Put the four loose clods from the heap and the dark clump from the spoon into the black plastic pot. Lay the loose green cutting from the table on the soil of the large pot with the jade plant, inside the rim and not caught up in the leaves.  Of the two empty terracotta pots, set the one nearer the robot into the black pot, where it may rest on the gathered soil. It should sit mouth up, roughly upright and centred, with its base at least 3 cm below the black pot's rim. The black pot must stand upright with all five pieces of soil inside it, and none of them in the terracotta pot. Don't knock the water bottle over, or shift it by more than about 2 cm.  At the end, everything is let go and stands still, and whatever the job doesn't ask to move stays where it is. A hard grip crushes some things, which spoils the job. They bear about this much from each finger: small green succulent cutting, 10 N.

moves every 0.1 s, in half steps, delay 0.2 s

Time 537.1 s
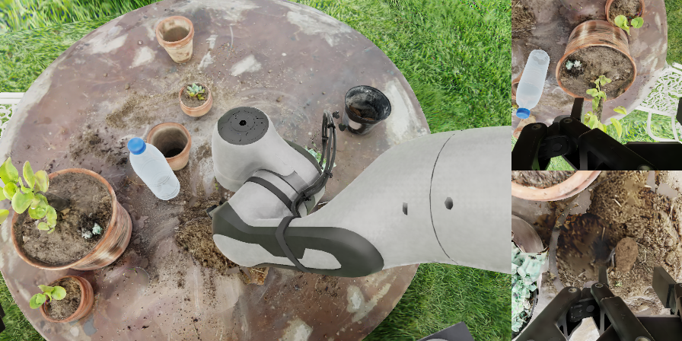C565 R489687310494600496419492442050e571554255 L411616254484588545407501464089e478573120

R495500496
hold
hold
hold
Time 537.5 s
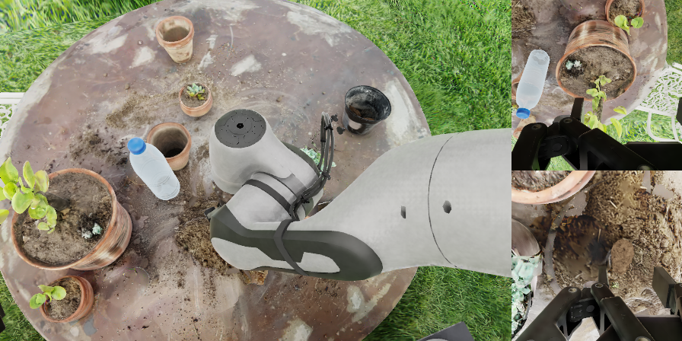C565 R489687309494600496418492443050e571554255 L411616254484588545407501464089e478573120

hold
R496524501499506502500
R494548500499512502500
R492566497499516502500
R493576496500516500500
R495570496500510500500
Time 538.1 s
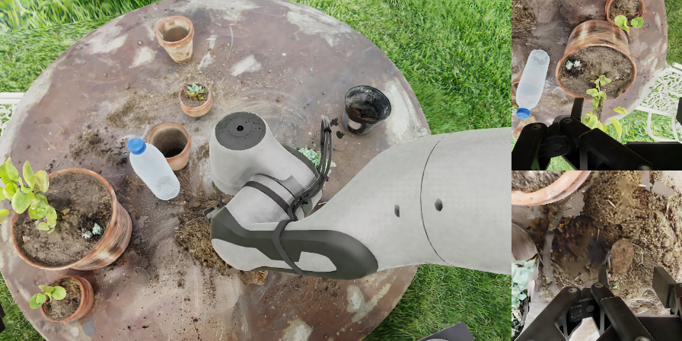C565 R488691309493600495416491447050e569555257 L411616254484588545407501464089e478573120

R498560499
R501544504
R502532507
R503518509503500499460
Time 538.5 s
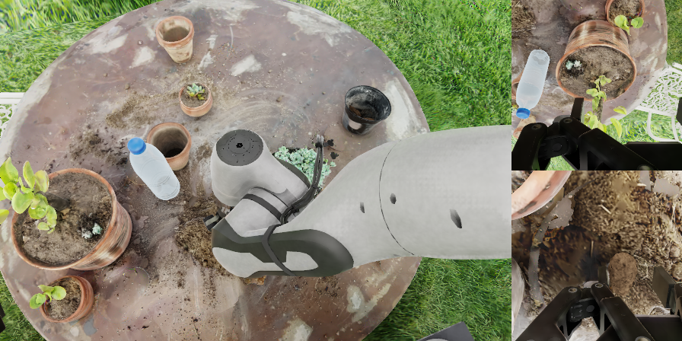C565 R487700307492600494413490451050e565559261 L411616254484588545407501464089e478573120

R501508509503498499460
R503502509503498499460
R509506511503500499463
R511508510503500497471
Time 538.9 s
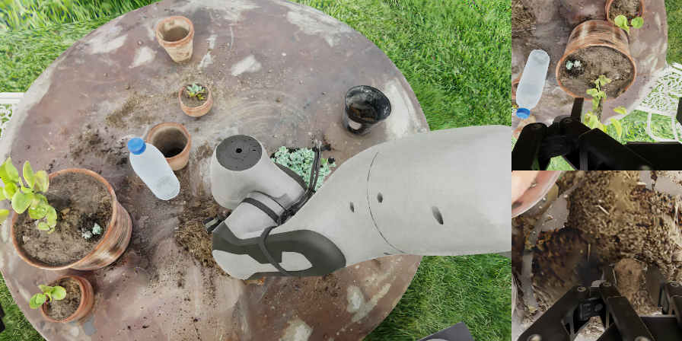C565 R486702307492599494413490451034e564560262 L411616254484588545407501464089e478573120

R512508508503500497472
R510508508503500497472
R509506505
R509506505
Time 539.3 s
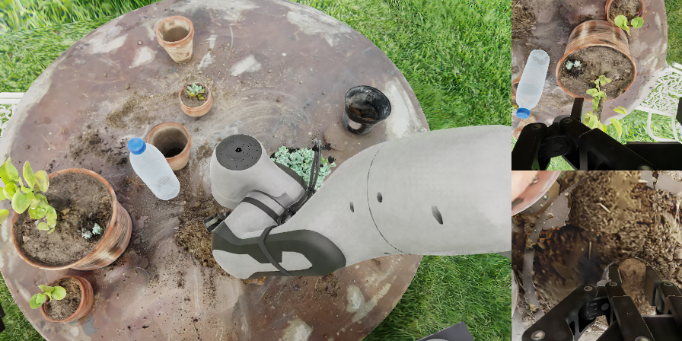C565 R486702308492600495413491451029e564560262 L411616254484588545407501464089e478573120

R507506504
R506506502
R509462505
R513420506
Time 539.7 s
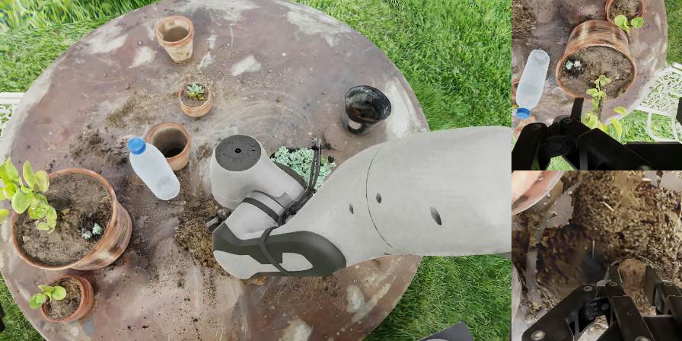C565 R486702308493600496413492451029e564560262 L411616254484588545407501464089e478573120

R529382522
R544352531
R558338540499496497490
R568338543
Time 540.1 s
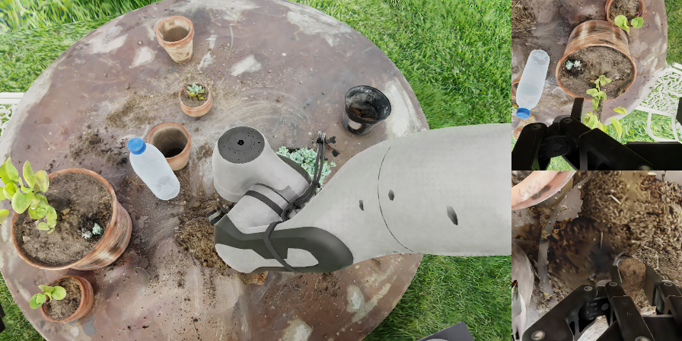C565 R488697312493600497413493452029e566558260 L411616254484588545407501464089e478573120

R574348543
R576360544496496499490
R573384541496496501490
R565406538496496501490
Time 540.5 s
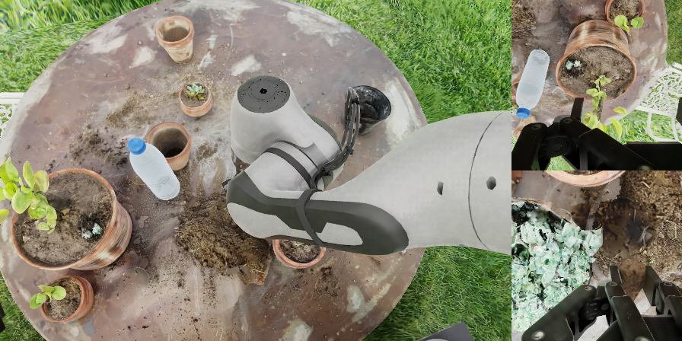C565 R499678322495600499412496452029e576552254 L411616254484588545407501464089e478573120

R558422534495494503490
R558438536493494502490
R557444538493494502490
R556450540495494503490
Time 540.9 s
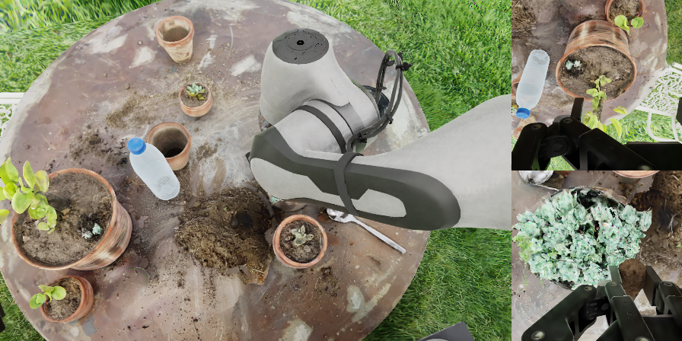C565 R512667333497600500412497453029e582549251 L411616254484588545407501464089e478573120

R558456542495494503490
R558462542495494503490
R558466542496494501490
R556472546496494501490
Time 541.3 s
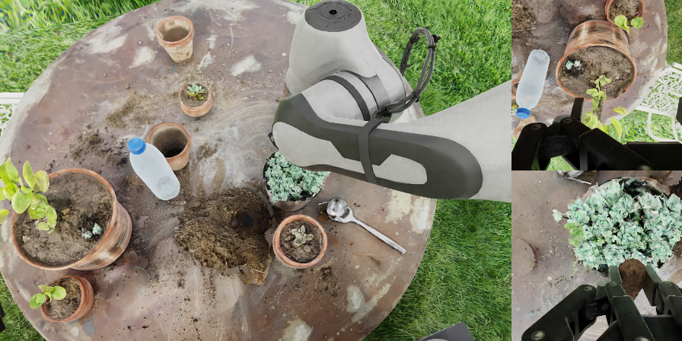C565 R522665341497600500412498453029e584549251 L411616254484588545407501464089e478573120

R556480548496494501490
R555486552496494501490
R556494554496494501490
R555496558496492501490
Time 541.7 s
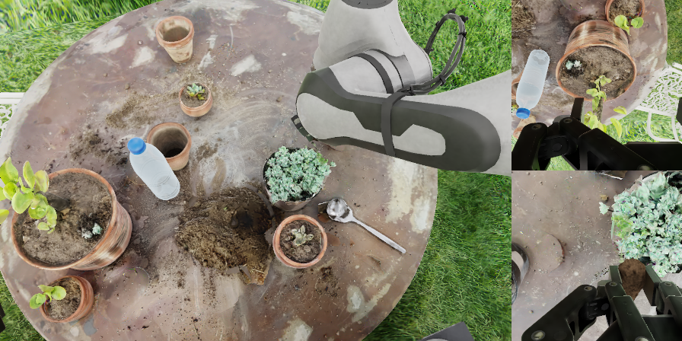C565 R533664350498600501411498454029e586549253 L411616254484588545407501464089e478573120

R552498559496492501490
R550500561496492501490
R550502561497494501490
R549502562497494501490
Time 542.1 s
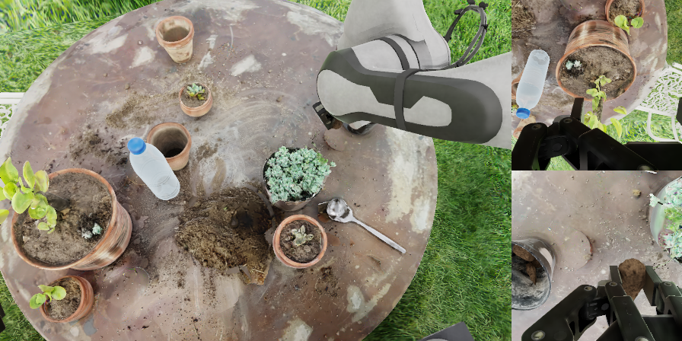C565 R544667359499600500411499454029e586551258 L411616254484588545407501464089e478573120

R549504562497494501490
R548506566499492502490
R546508566499492502490
R545512568499492502490
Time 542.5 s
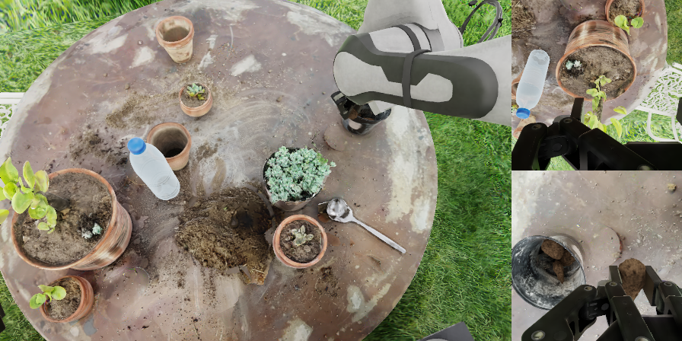C565 R556671369500600500411500454029e586554265 L411616254484588545407501464089e478573120

R541514568499494502490
R535514566501494503490
R520506553501494504490
R512506546501494504490
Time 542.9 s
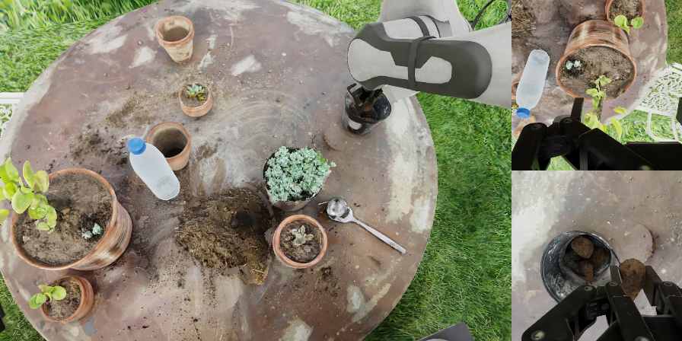C565 R566675376502600499411501454029e587557271 L411616254484588545407501464089e478573120

R504504539502494507490
R499504535502494507490
R496502532502494507490
R491498528502494507490
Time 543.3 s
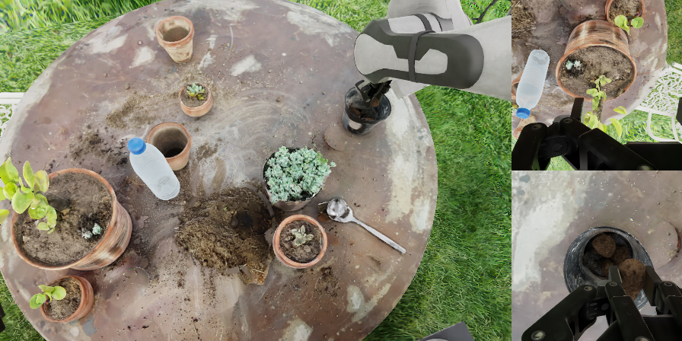C565 R572679381503600499411502454029e587560276 L411616254484588545407501464089e478573120

R489496526502494507490
R488492523502494507490
R489492522501494509490
R489492522501494509490
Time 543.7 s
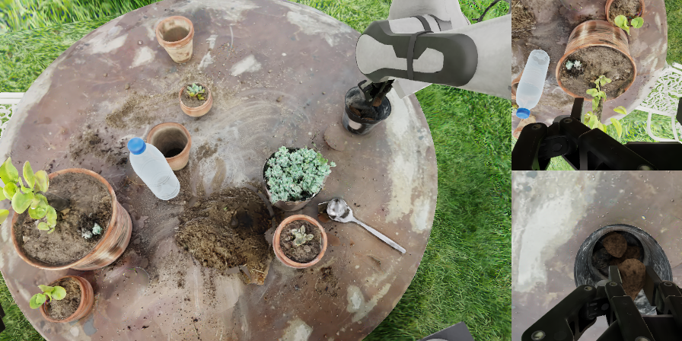C565 R574682384504600499412503453029e587562279 L411616254484588545407501464089e478573120

R485490520501496509490
R482486517501496509490
R476482515501496509490
R475480513501496509490
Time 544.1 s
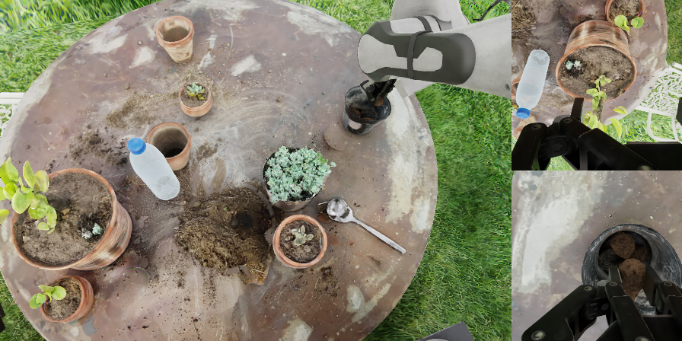C565 R576684385504600499412503453029e587563281 L411616254484588545407501464089e478573120

R473480510501496509490
R474480508501496509490
R475482506501496509490
R480486502500496506490
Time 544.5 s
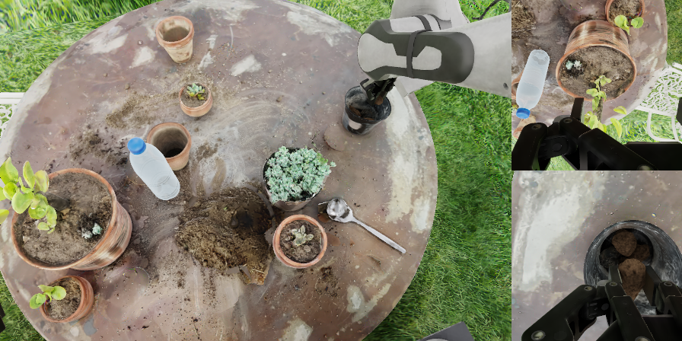C565 R576683386503600500412503453029e587564281 L411616254484588545407501464089e478573120

R488492498
R496494494
R501496492
R503498492
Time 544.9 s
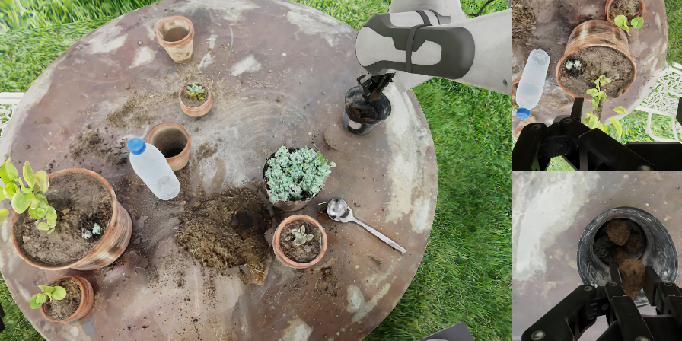C565 R573682388500600501413501451029e587564281 L411616254484588545407501464089e478573120

R503496492
R501496492
R500496494
R499496496
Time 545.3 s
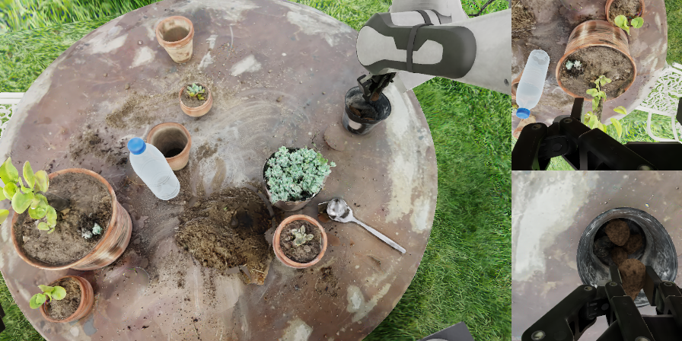C565 R573682388500600500413500451029e587564281 L411616254484588545407501464089e478573120

R501498496
hold
hold
hold
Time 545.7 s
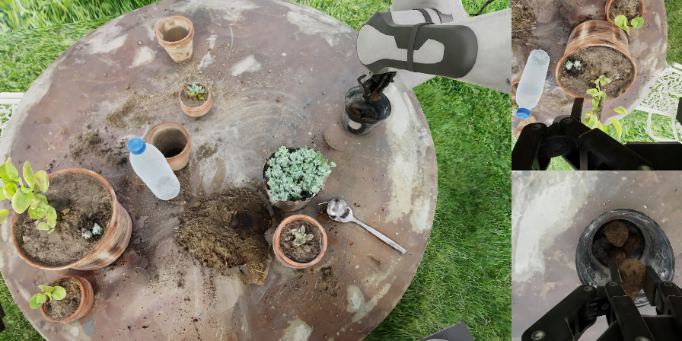C565 R573681387500600500413500451029e587563281 L411616254484588545407501464089e478573120

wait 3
R501532498
R501560498
R499580502
R496590511
R494592517
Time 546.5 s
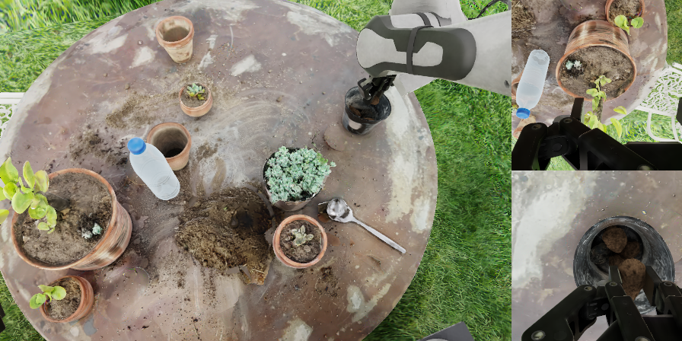C565 R573684385500600498413499451029e587564282 L411616254484588545407501464089e478573120

R496576520
R495560522506502502490
R495538522506500502514
R495522522506500502506
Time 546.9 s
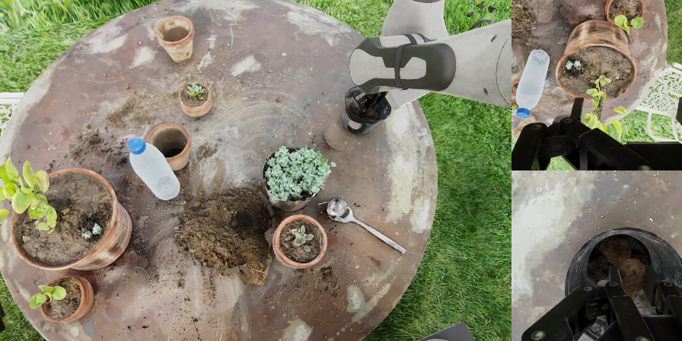C565 R573695384501600497413499451029e586567285 L411616254484588545407501464089e478573120

R495514522506500502506
R495510522508500503500
R495510522508500503500
R495510522506500502500
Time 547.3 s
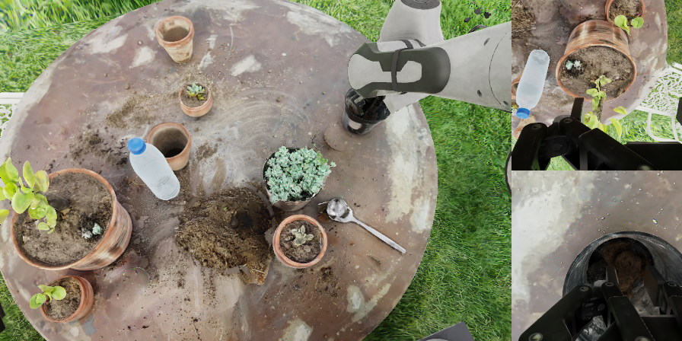C565 R573698384501600497413499451035e586569286 L411616254484588545407501464089e478573120

R497512516
R498512512
R499508510
R499504508
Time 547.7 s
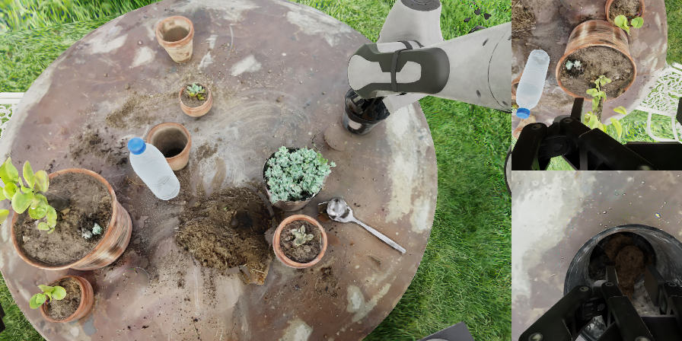C565 R573698386500600499413500451035e586569287 L411616254484588545407501464089e478573120

R498456506
R499410504
R471386493499504502500
R446372474496508505500
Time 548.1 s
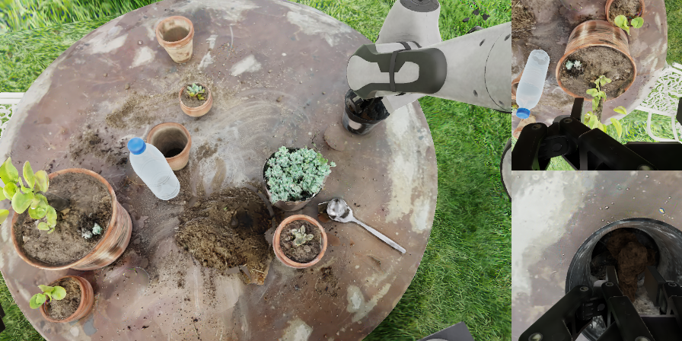C565 R572697389500600501413500451035e586569286 L411616254484588545407501464089e478573120

R423398458494510504500
R409428449492512504500
R406456446491512503500
R408476447491512501500
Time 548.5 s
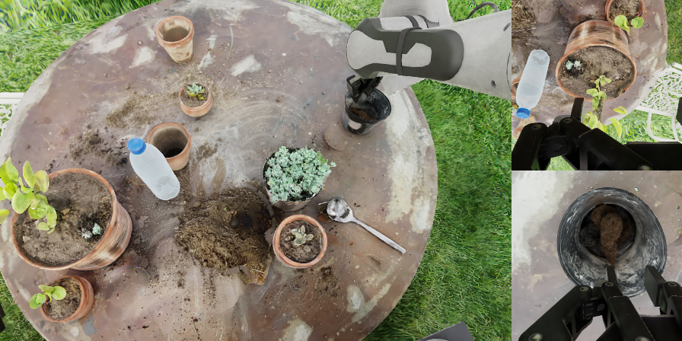C565 R565683389497600503412498453035e586565282 L411616254484588545407501464089e478573120

R412482448491514501500
R415484451491514501500
R414482453493514502500
R414480453493514502500
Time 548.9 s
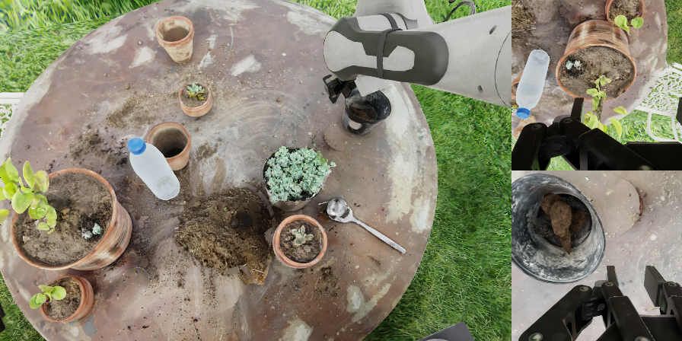C565 R550680385494600501410495456035e582564280 L411616254484588545407501464089e478573120

R414480455493514502500
R413480457493512502500
R413482459493512502500
R414484459493512502500
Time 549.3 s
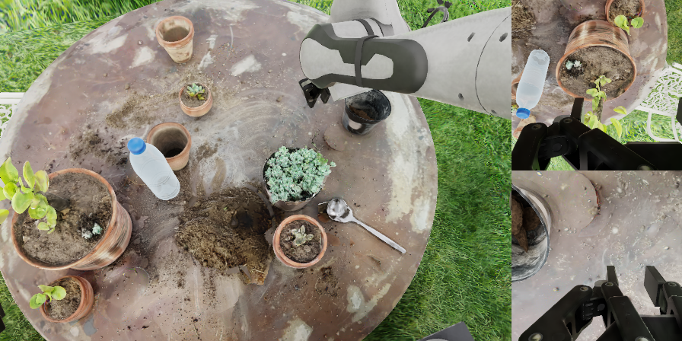C565 R535679380491600501409492460035e579564279 L411616254484588545407501464089e478573120

R414486461493514502500
R411490462491514501500
R413492465491514501500
R410494466491512501500
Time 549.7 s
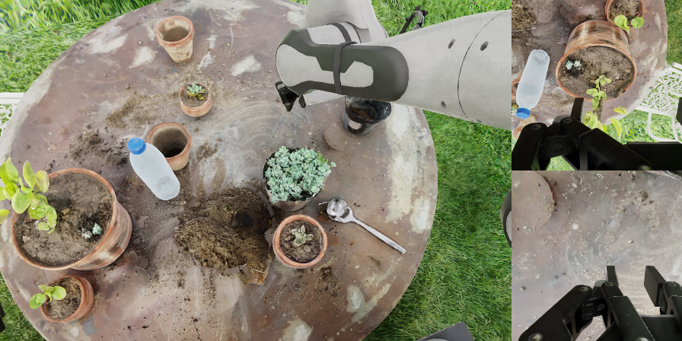C565 R521677376487599500407488464035e576564277 L411616254484588545407501464089e478573120

R410496466492512499500
R410496466492512499500
R409496468492514499500
R409494468491514501500
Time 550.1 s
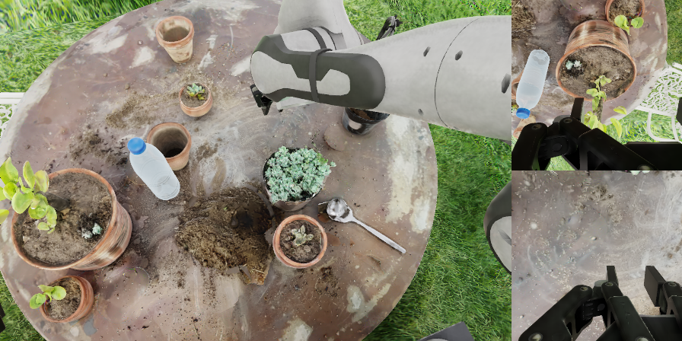C565 R505676372484599500406484469035e571566277 L411616254484588545407501464089e478573120

R411494469491512501500
R411496469492512499500
R409498468492512499500
R409498468492512499500
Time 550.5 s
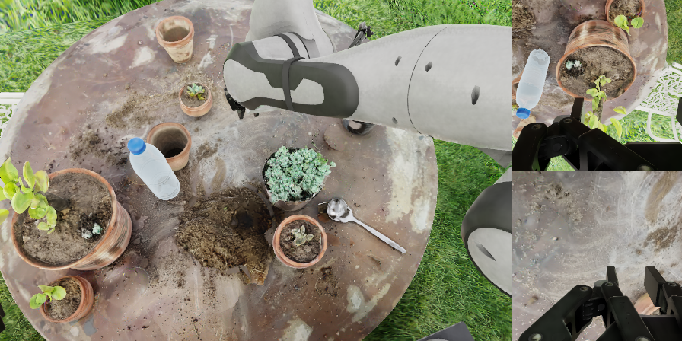C565 R491676368480598499406481473035e567568278 L411616254484588545407501464089e478573120

R408500467490512499500
R413502469490512499500
R423504472492510499500
R438504477492510497500
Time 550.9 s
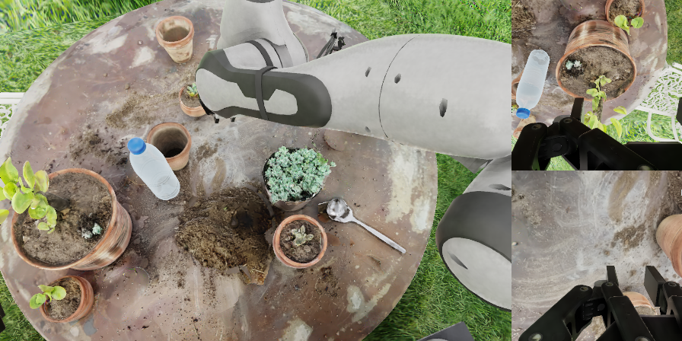C565 R478675365478598498405478477035e563571278 L411616254484588545407501464089e478573120

R449506481493508496500
R459506482493506496500
R468506483494506494500
R476506484494504494500
